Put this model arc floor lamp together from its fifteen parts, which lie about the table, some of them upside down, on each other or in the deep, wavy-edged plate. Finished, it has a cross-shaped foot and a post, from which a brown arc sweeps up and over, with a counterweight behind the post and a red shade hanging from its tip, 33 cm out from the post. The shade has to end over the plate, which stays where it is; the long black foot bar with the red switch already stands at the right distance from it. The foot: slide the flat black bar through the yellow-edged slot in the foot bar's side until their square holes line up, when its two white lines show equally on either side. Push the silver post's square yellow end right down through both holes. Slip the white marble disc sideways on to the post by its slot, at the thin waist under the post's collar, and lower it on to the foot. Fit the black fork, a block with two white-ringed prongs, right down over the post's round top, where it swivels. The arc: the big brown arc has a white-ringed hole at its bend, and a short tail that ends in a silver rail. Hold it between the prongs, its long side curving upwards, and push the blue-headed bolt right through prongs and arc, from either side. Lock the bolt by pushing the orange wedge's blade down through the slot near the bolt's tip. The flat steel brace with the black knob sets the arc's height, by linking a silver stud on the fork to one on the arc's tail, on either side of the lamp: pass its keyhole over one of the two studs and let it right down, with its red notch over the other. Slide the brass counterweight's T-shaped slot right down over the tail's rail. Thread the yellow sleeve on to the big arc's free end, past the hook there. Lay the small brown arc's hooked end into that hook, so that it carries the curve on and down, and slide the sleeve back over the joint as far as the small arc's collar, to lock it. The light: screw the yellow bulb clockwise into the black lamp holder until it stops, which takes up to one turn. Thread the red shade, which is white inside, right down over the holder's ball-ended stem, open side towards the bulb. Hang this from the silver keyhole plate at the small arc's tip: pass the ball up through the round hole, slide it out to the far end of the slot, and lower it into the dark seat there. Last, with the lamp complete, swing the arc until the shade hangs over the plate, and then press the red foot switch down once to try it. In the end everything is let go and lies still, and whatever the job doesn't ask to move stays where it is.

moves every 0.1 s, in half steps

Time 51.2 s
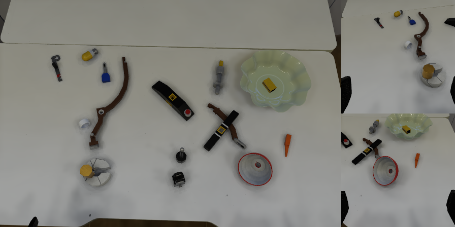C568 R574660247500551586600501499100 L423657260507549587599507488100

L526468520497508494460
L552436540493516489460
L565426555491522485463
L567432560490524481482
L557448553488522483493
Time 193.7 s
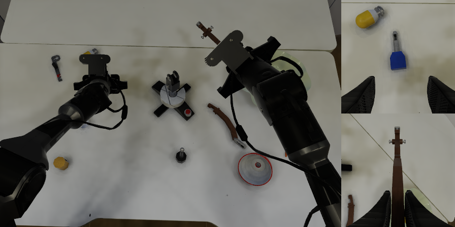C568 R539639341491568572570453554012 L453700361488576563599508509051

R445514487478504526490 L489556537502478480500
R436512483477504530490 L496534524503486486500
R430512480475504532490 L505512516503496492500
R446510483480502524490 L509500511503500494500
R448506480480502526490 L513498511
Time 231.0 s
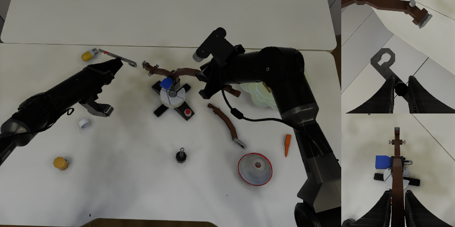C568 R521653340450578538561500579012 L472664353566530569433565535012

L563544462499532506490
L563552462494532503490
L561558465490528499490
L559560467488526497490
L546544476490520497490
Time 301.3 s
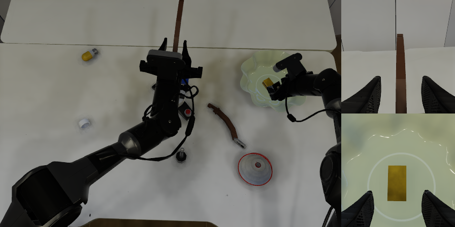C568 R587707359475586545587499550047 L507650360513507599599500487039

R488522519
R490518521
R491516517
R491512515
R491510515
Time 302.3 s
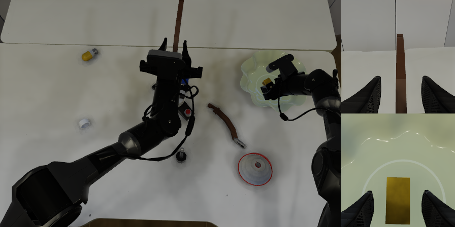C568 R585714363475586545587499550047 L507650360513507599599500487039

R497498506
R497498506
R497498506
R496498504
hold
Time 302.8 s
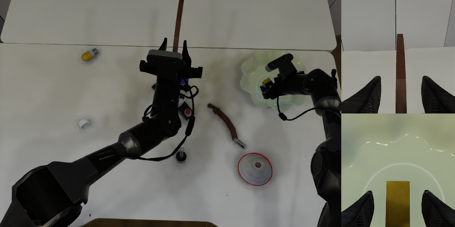C568 R584714364476585546587498550047 L507650360513507599599500487039

hold
hold
hold
R500500500500502500460
R500500500500502500460
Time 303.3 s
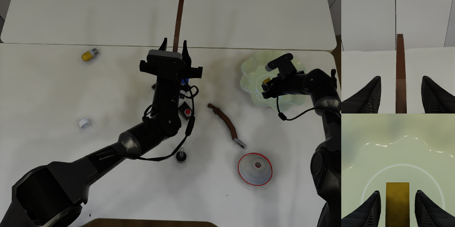C568 R584714364476585546587498549027 L507650360513507599599500487039

R500500498500500500467
R500500498500500500479
R500500498500500500479
R500500498500500500479
R500490498
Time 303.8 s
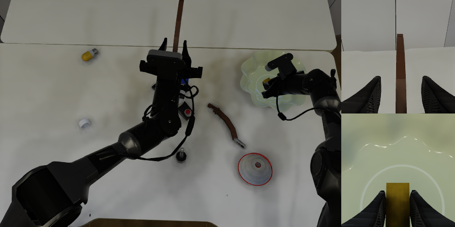C568 R584714364476585547587498549022 L507650360513507599599500487039

R500480498
R500458496
R500438496
R500444498
R500460502
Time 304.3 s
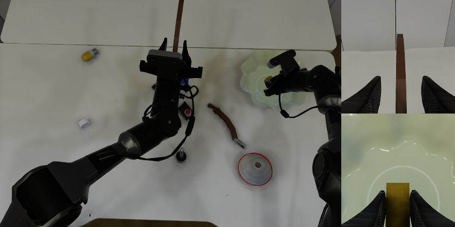C568 R584708364476586546587498549022 L507650360513507599599500487039

R500476504
R500484504
R500484504
R500484504
R500486502
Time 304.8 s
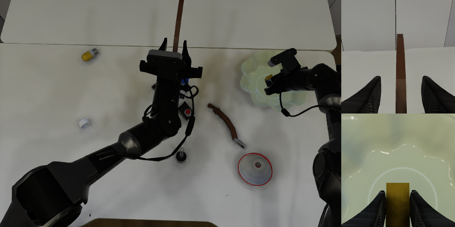C568 R584707364476586546587498549022 L507650360513507599599500487039

R500490502
R500492502
R500496502
hold
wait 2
L501502514
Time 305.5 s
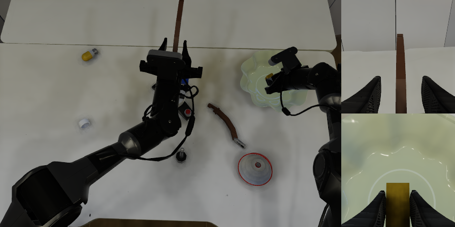C568 R584706364476585546587498549022 L507650360513507599599500487039

L502504526
L503502536
L504498542
L501498530
L500498528
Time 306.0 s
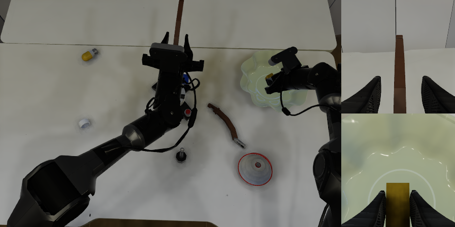C568 R584706364476585546587498549022 L508651366512507599599500488039

L500500526
L502498526
L502500520
L500498518
L500498520
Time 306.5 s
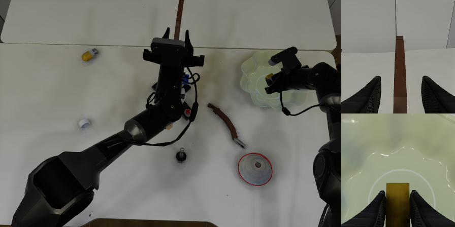C568 R584706364476585546587498549022 L509651369512507599599500488039

L499498516
L502498518
L500498520
L499498516
L499498512498500500461
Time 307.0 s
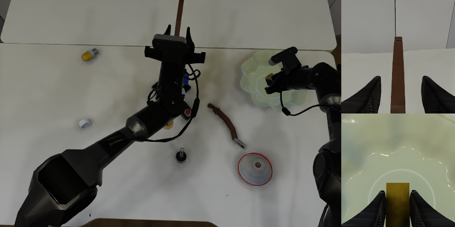C568 R584706364476585546587498549022 L509652372512507599599500488031

L499496508498500500461
L497496506498500500477
L498496504498502498490
L498496504500502498490
L498496504500502498490
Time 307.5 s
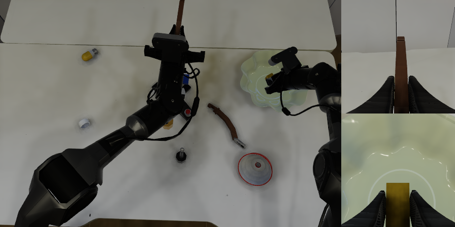C568 R584706364476585546587498549022 L509652372512508599599501488012

L500496502
L500496502
L500494502
L500496500
L500496500
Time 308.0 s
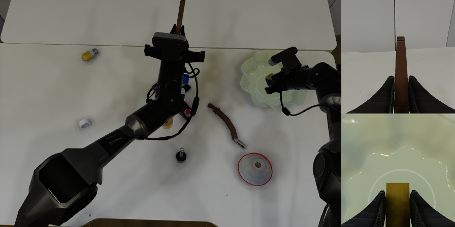C568 R584706364476585546587498549022 L510652373513508599599501487012

L498496500
L498496500
L498496500
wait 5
R526484498507500487490 L508496497500510500490
R552466498514502475490 L514494497500518500490
R550468500514502475490 L514494497502518502490
R558462499517500468490 L518494494502522502490
R566458494519500464490 L521494492502526502490
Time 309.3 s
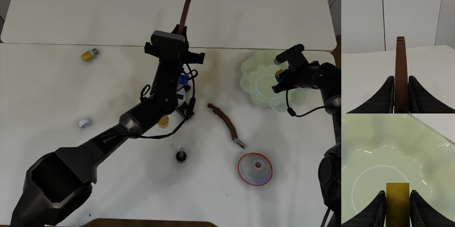C568 R591699364488584553586482548022 L512652372524508597597500476012

R552472494514500473490 L516494495502520502490
R555464491516498471490 L517494492502520502490
R561458487515498465490 L519494492502522502490
R547470490512498473490 L515494493502518502490
R551462488515498469490 L517492490502520502490
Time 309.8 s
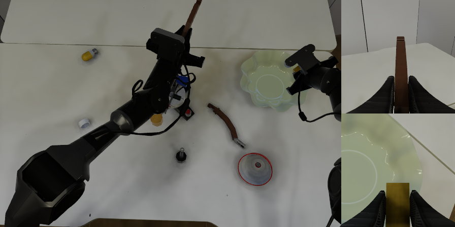C568 R601690362504579561579460547022 L515652371538509592592500462012

R555456481517496466490 L517492490504524502490
R556446473519494460490 L521494488502528502490
R558438471520492456490 L523492486502530502490
R548436470520488454490 L521492484504528502490
R539440468520486456490 L519492484504526500490
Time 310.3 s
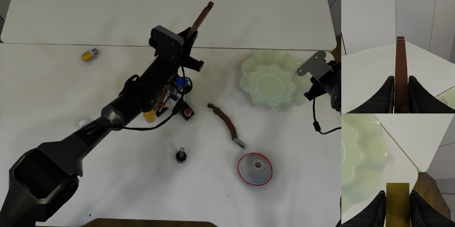C568 R610678357520568571561435545022 L519652369555509583583501445012

R523444468521484460490 L519492482504526500490
R513448469523480462490 L521494482502526500490
R496452472521474466490 L520494480502530502490
R482458475521470468490 L522494480502530500490
R464464483520466472490 L522494478504532500490
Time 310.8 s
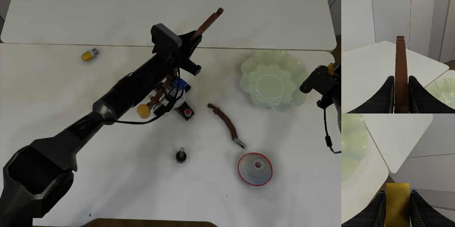C568 R610667351522551583536417542022 L522652366569510572572501430012

R453468490520462474490 L522496478504534500490
R442472499518458480490 L522496476504534500490
R434476504517456486490 L522496476504536500490
R424480509515454491490 L522496474504536500490
R417482513515454493490 L522496472504536500490
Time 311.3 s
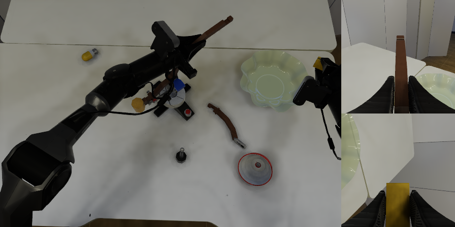C568 R600661351505539592513409538022 L525652363581510557557500418012

R415482515516454495490 L521498470504536502490
R413482518516454495490 L521498470504536502490
R414482522516452495490 L519498468504536500490
R414482526514452497490 L517496468504536500490
R414480526516454497490 L515496467504536500490
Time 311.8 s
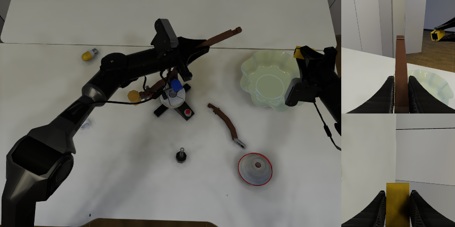C568 R585654355478528594497404528022 L527652359592510538538501408012

R416480525516454497490 L513496467504536500490
R418480523518454494490 L510496475504526500490
R421482519516456495490 L509496483504516498490
R443494511510468497490 L507496489502508498490
R451494508510472499490 L505496492
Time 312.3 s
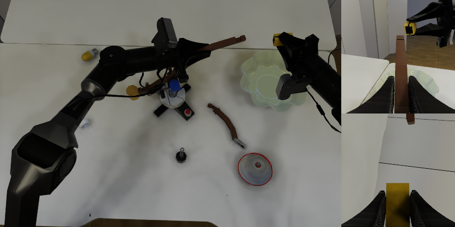C568 R569647360452518586486402512022 L528652355596511525525501403012

R455494508510474499490 L505496494
R457494508512474499490 L505496494
R466500505508480499490 L504496496
R470504503506482499490 L504496496
R472506502506484499490 L504498496
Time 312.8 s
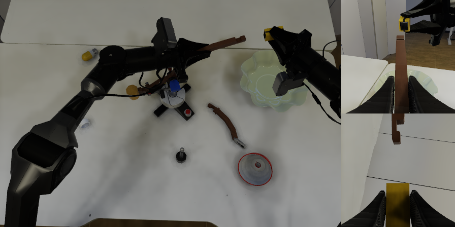C568 R563643361441512580483401503022 L528652355597510524524501403012

R474506502506484499490 L504498498
R474506502504486498490 L504498498
R476506502504486498490 L504498498
R478506502504486500490 L504498498
R478508500504486500490 L504498498
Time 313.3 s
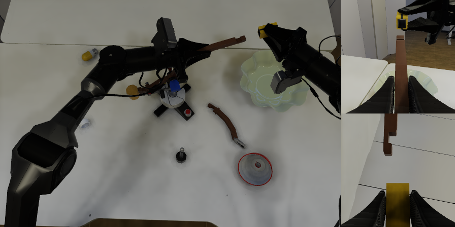C568 R560641362436510576481402497022 L528652355597510523523501403012

R484512501502490502490
R488514501500494502490
R492514501
R494514501
R496514500
R496514502
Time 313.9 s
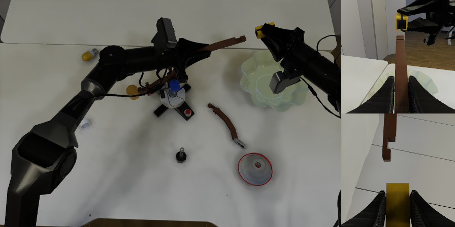C568 R558642362433509574481402494022 L528652355597510523523502403012

R496512502
R498508502
hold
hold
hold
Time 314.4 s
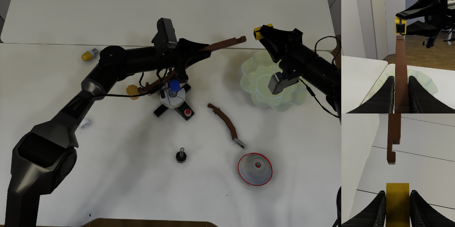C568 R558643362433509573482402495022 L528652355597510523523502403012

hold
hold
R496504498500498500509
R490508499
R490508499
R488510499498498502500
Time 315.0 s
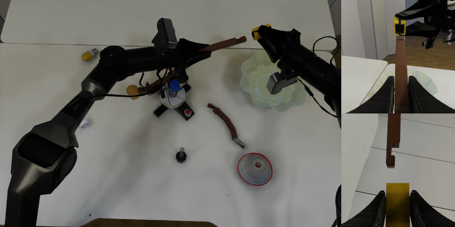C568 R556643362432508573482402494022 L528652355597510523523502403012

R488514497
R490514497
R494512499
R498508498
R500508500
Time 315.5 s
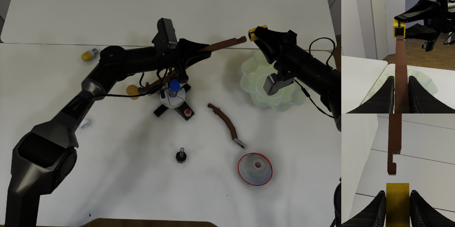C568 R555644362431508572483402494022 L528652355597510523523502403012

R500508500
R500508500
R500506500
R500504500
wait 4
R498500500
R496500498
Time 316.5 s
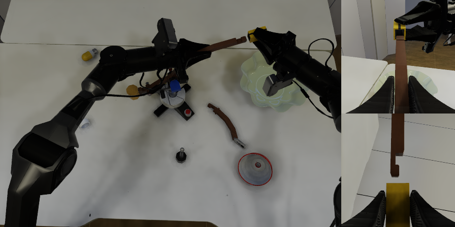C568 R554645361431508572483402495022 L528652355597510523523502403012

R494502499
R494500497
R496496498
R498494498
R500490498
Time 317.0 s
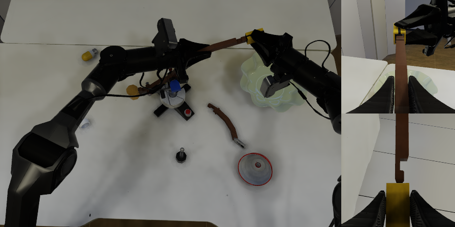C568 R553646361431509572483401496022 L528652355597510523523502403012

R500490498
R502490498
R502490498
R500492498
R500492500
R500492500
R500494500
R500496500
hold
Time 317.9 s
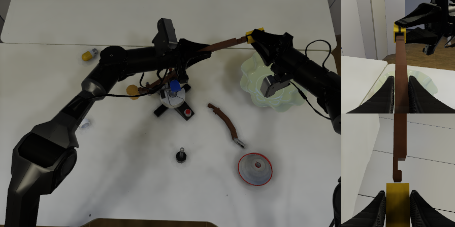C568 R553646361431509572483402496022 L528652355597510523523502403012

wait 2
R496498498
R494500499500498502500
R490500499
R488502497
R488504497
R488506495
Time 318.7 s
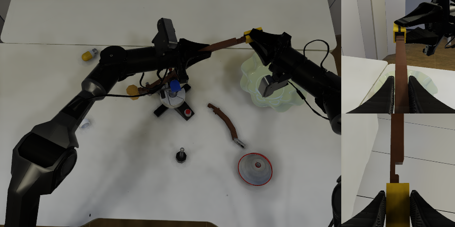C568 R552645361431508572484401495022 L528652355597510523523502403012

R486504495
R484504495
R488504497
R494502497
R498502498
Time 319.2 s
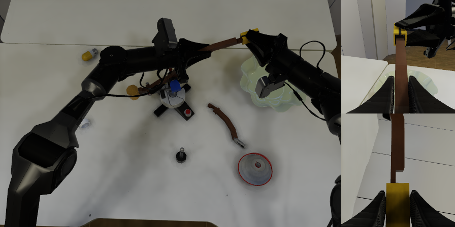C568 R550646361431508572484401495022 L528652355597510523523502403012

R498502498
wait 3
R496502498
R492502497498502500500
R490502497
R490502499
R488502497
R488502497
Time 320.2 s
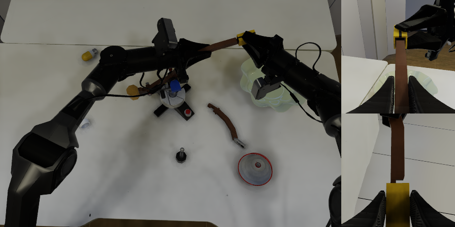C568 R548646360431509572484401496022 L528652355597510523523502403012

R486502497
R484502497
R488502499
R496500500
hold
